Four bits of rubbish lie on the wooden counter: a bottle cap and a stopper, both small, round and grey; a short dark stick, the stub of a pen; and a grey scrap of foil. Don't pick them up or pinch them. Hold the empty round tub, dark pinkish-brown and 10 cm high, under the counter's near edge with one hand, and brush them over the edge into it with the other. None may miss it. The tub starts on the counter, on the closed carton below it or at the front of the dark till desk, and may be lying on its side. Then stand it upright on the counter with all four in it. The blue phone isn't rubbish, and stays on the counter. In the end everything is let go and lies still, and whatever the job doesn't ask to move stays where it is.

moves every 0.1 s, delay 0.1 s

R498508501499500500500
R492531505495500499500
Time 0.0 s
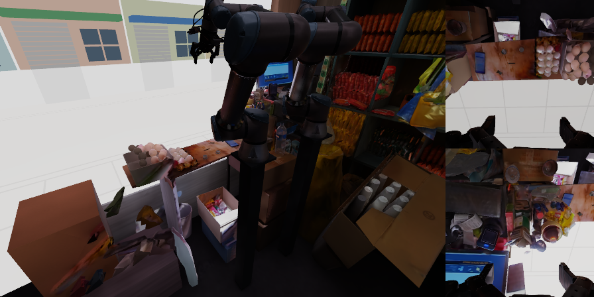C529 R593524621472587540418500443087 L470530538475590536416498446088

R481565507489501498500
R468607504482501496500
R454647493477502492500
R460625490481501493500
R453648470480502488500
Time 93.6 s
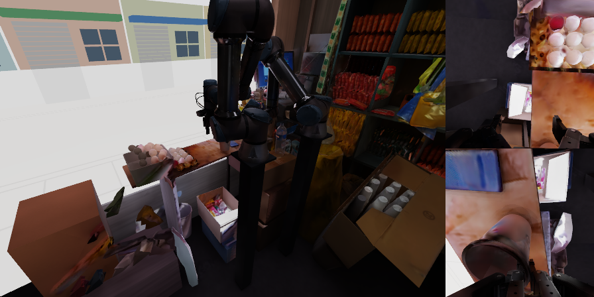C529 R502655559444582494542522412009 L480631527500600500439500579072

R495501506 L500500500500500500508
R496502506 L500500500500500500508
R496503505 L500500500500500500508
R497504505 L500500500500500500508
R498505504
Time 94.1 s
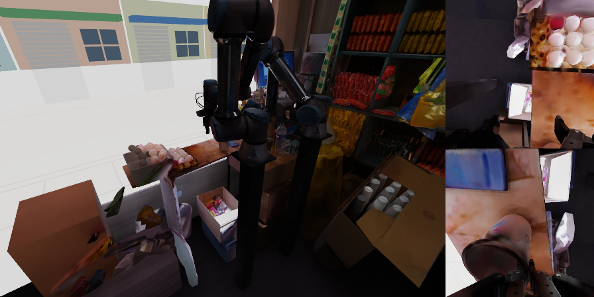C529 R500655561444582494541522412009 L480631527500600500439500579078

R498505504
R498505503
R498504502
R499505502 L500500500500500500508
R499505501 L500500500500500500508
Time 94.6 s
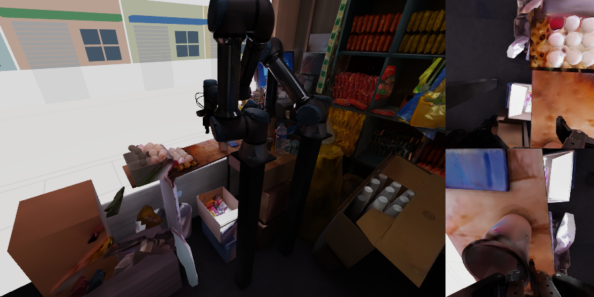C529 R500656562444582494541522412009 L480631527500600500439500579080

R500505501 L500500500500500500508
R500505501 L500500500500500500508
R500505501
R500505501
R499505500
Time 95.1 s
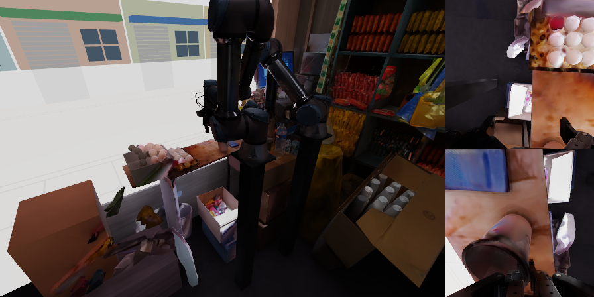C529 R500658562444582494541522412009 L480631527500600500439500579088

R499505500
R499504500
R500503500
R500502500
hold
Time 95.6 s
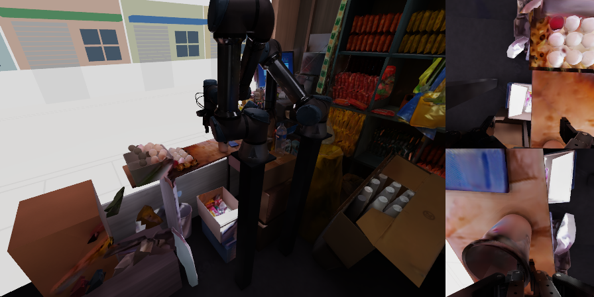C529 R499659562444582494541522412009 L480631527500600500439500579088

hold
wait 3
R500500500500501500520
R500500500500501500520
R500500500500501500520
R500500500500500500520
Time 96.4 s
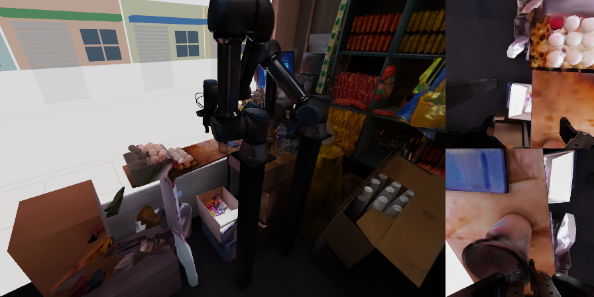C529 R499659562444582495541522411012 L480631527500600500439500579088

R500500500500500500515
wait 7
R503495500
R505490500
R507485501
R508480501
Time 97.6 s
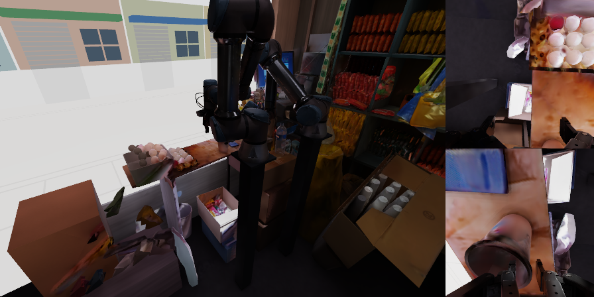C529 R500658562444582495541522411030 L480631527500600500439500579088

R508479501
R508478501
R508477501
R507477501
R506476501
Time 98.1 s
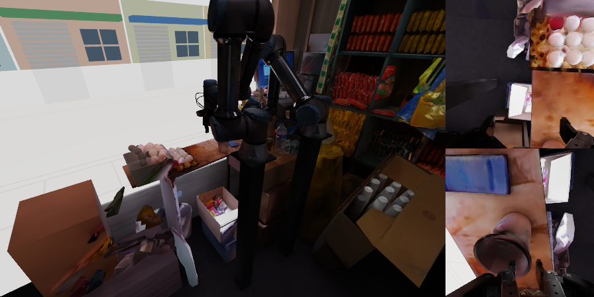C529 R502652562444582495541522411030 L480631527500600500439500579088

R505476501
R505476501500500500522
R504476501500500500522
R504476501500500500540
R504476501500500500540
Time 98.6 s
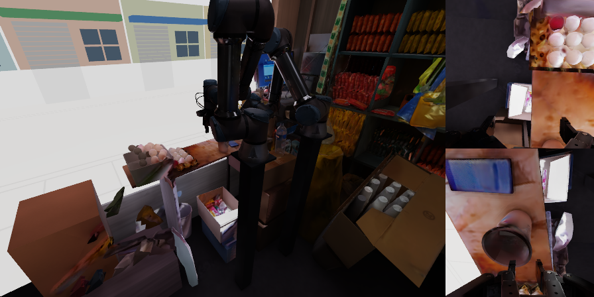C529 R504646563444583494541522411035 L480631527500600500439500579088

R504476501500500500540
R504476501500500500535
R504476501500500500525
R504476500500500500517
R503481500500500500510
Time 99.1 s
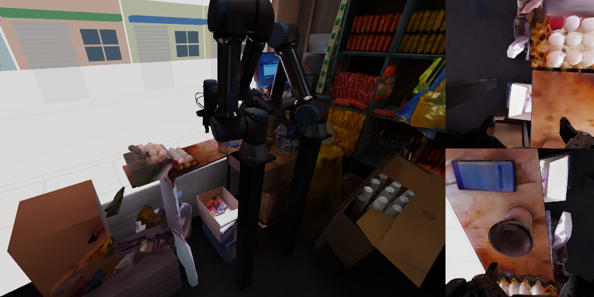C529 R505639563444583494541522411081 L480631527500600500439500579088

R502487500
R502492500
R501496500
R501497500
hold
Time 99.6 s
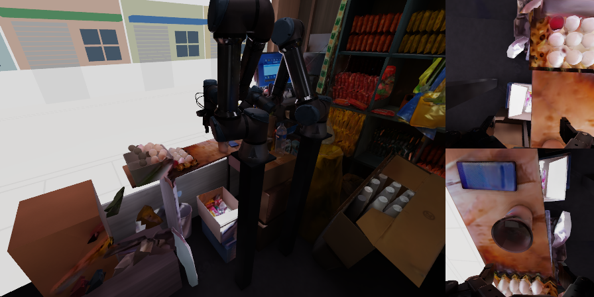C529 R506635563444583494541522411087 L480631527500600500439500579088

hold
hold
hold
hold
hold
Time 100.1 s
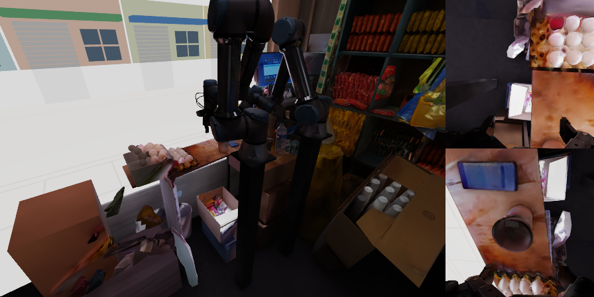C529 R506635563444583494541522411087 L480631527500600500439500579088

hold
hold
hold
hold
hold
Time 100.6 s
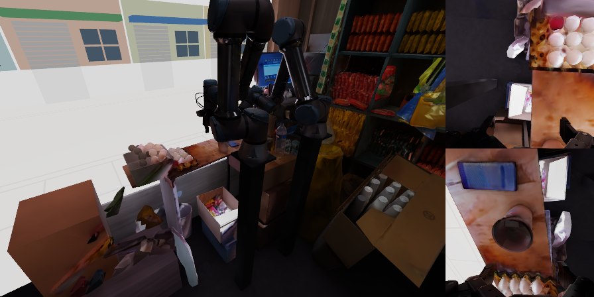C529 R506635563444583494541522411087 L480631527500600500439500579088

hold
hold
hold
hold
hold
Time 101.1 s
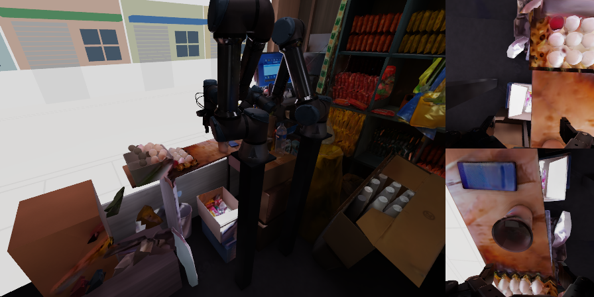C529 R506635563444583494541522411087 L480631527500600500439500579088

done
